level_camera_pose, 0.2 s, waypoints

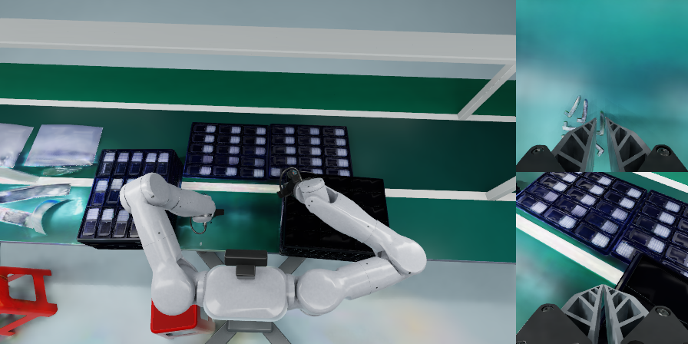R 126 1059 494, -27 80 54, 89 0 45, 0. L -209 1319 445, -2 98 22, 100 1 8, 8. Camera 1338, 1 89 46, 100 -1 0
R531765374473580554589500545000 L448830361498598522600501508008

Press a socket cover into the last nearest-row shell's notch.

R532765374473580554589500545000 L448831361498598522600500509006
